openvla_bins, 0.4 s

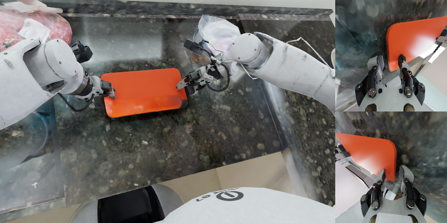R 50 -82 793, -75 34 56, 61 4 79, 38. L -185 -45 700, 24 19 95, 94 -29 -18, 37. Camera 710, 30 -32 -90

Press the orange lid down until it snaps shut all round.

136 124 119 126 129 128 79 127 125 116 128 128 128 75
